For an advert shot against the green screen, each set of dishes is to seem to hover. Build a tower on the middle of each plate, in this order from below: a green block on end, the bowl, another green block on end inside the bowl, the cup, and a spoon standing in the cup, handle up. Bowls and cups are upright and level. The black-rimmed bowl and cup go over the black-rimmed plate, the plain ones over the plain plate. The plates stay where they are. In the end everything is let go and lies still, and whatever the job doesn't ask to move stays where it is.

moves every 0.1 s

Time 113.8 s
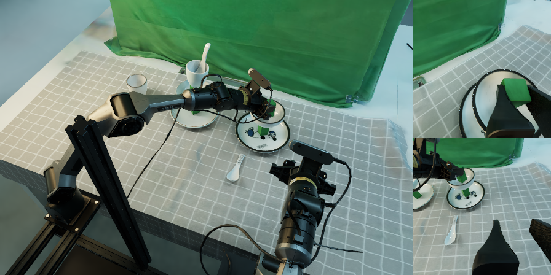C552 R560665354527557577592507462045 L553682423573556539547499412029

L499514500
L499512500
L499508500
L499503499
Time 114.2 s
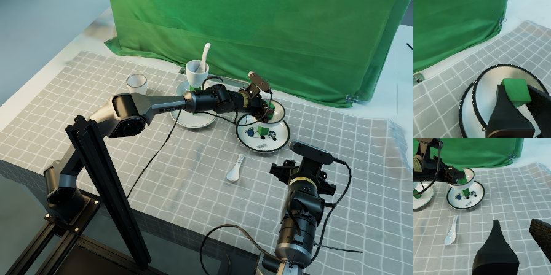C552 R560665354527557577592507462045 L553686423572557539548499412029

hold
hold
hold
hold
L500499500500500500531
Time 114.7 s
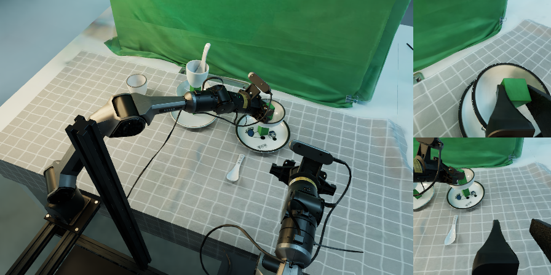C552 R560665354527557577592507462045 L553686423572558539548500412031

L500499500500500500531
L500499501500500500524
L500499501500500500505
hold
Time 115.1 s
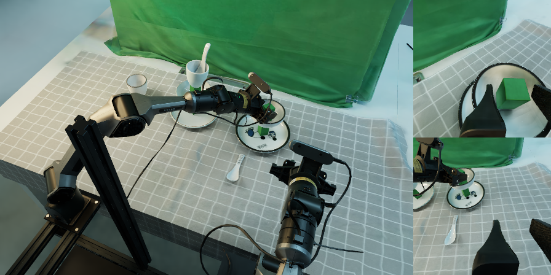C552 R560665354527557577592507462045 L553686423572558539548500412058

hold
hold
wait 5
L495496498
L491491496
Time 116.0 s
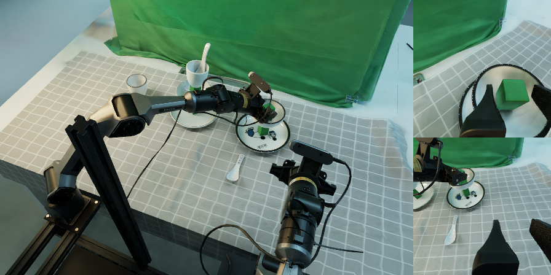C552 R560665354527557577592507462045 L553685423572558539547500412058

L483483492
L477475489
L460474489500499501500
L445475489500498502500
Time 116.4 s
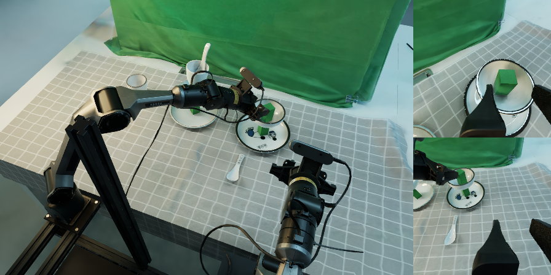C552 R560665354527557577592507462045 L543678419571559538548500412058

L432486494501496503500
L425494500502495503500
L423503504502494503500
L422507505502494503500
